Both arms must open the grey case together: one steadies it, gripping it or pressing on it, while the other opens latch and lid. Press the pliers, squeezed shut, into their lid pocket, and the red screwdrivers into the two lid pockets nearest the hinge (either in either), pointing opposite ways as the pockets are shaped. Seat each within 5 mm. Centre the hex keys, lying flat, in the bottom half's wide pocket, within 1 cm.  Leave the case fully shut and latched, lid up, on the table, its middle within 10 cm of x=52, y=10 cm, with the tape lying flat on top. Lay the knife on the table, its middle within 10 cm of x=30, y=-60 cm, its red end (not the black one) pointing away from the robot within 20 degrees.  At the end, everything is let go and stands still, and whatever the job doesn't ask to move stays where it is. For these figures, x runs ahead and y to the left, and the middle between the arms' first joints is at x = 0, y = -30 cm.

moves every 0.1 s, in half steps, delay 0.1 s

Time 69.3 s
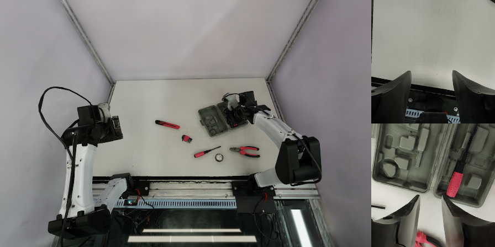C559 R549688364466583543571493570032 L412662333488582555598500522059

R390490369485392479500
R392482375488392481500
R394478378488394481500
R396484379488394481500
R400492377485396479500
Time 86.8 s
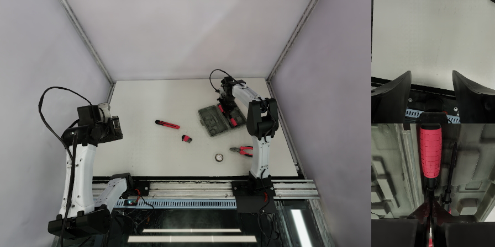C559 R554705389496599516593498536000 L412662333488582555598500522059

R502598471479504496500
R502598471479504496500
R501598472479504496500
R502598471479504496500
R501572468476504497500
R503546464472504497500
R501508475472504497500
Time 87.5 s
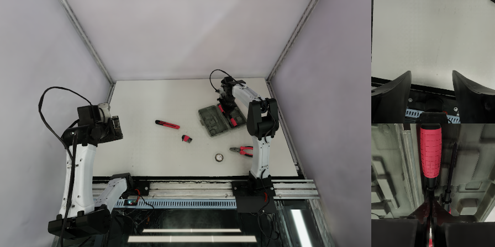C559 R554705389496599516593498536000 L412662333488582555598500522059

R499468486474504496500
R497452493480504497500
R496436502489504498500
R496450502496504500500
R498476499
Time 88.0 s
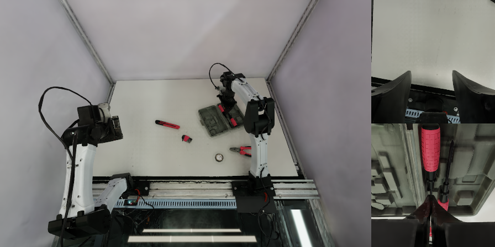C559 R553698390497599510593499536000 L412662333488582555598500522059

R510502495493504500500
R523508500494504501500
R533512511
R540518515
R528524512
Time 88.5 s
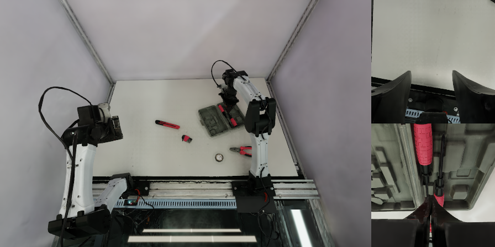C559 R557697390498600508594499534000 L412662333488582555598500522059

R512530507
R499526506
R494522506
R494530506502500501500
R494544506
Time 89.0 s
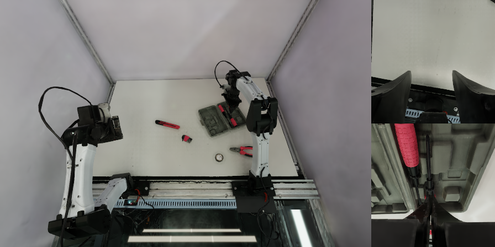C559 R560699391498600508594499533000 L412662333488582555598500522059

R494564499
R493570496
R494566494
R494566491499500502500
R495564490
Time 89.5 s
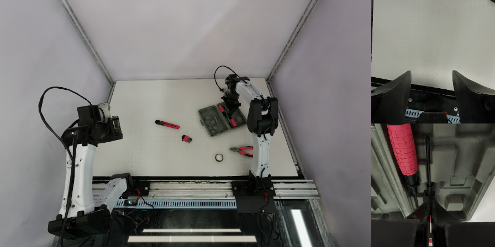C559 R560705390498599510594499533000 L412662333488582555598500522059

R494564487490500501500
R494564487490500501500
R494564487490500501500
R495564485488500500500
R495564485487500499500
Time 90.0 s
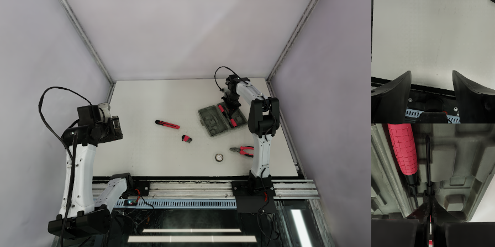C559 R560704390497599512594498533000 L412662333488582555598500522059

R495552485486500501500
R495540490486500501500
R493528496486500501500
R493518503488500500500
R493518503490500501500
R494518501493500500500
R494518501
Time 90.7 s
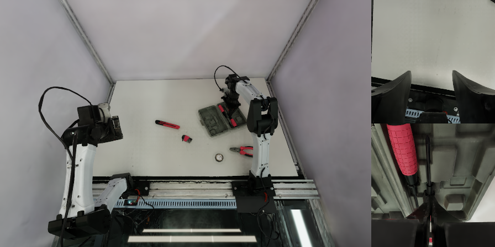C559 R560705390498600509594499533000 L412662333488582555598500522059

R493520503
R493518503
R492518505
R493518503
R494518501
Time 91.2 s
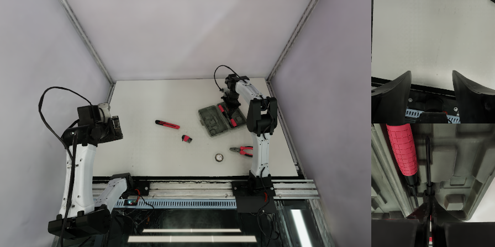C559 R560705390498600508594499533000 L412662333488582555598500522059

R494518501
R494518501
R496488495496498500540
R497458489491498499540
R496420491494492501540
R497382489501486503535
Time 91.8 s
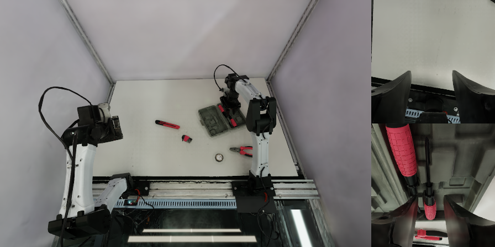C559 R560703390499600506594499533040 L412662333488582555598500522059

R501396468507472504531
R505424442509460505519
R509446409506450506500
R508452406512444507500
R508456411515436509500
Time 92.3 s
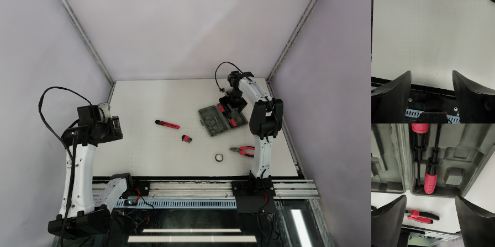C559 R563693378497600503586501552072 L412662333488582555598500522059

R510464408517432510500
R510470396516422512500
R513474384516418512500
R515476368515410514500
R518476356515404514500
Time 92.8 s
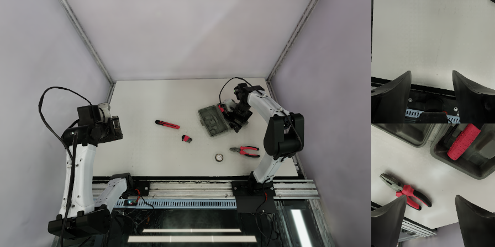C559 R566690357492600502561503579072 L412662333488582555598500522059

R517492365515410514500
R517506374513420513500
R510524415506448509500
R503536450500470507500
R495528481499486506500
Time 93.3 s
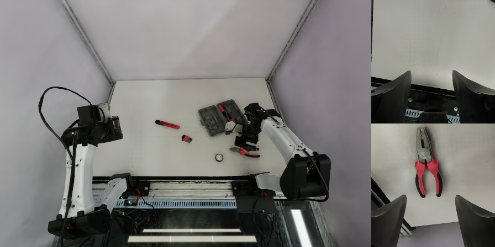C559 R571690333486599504520499598072 L412662333488582555598500522059

R494518494500494504500
R494506499501498506500
R494504499
R493504496
R494504494
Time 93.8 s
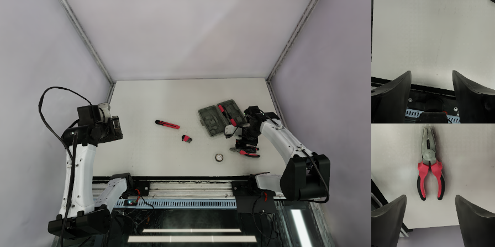C559 R571693332485599503516500599072 L412662333488582555598500522059

R495504492
R497502493
hold
hold
R500496500
